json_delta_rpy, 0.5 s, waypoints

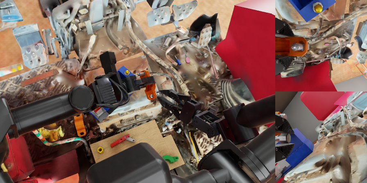R 390 -259 204, 86 44 -25, -47 50 -73, 23. L 440 -220 252, 20 -74 -65, -28 -68 68, 38. Camera 7 4 1167, 41 -16 -90, -38 -93 0

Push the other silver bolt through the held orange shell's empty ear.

{"right": {"position": {"x": 1.5, "y": 2.9, "z": 2.6}, "rotation": {"roll": 0.1, "pitch": 0.0, "yaw": 0.0}, "grip": 0.00}, "left": {"position": {"x": 0.7, "y": 0.2, "z": 0.2}, "grip": 0.00}}
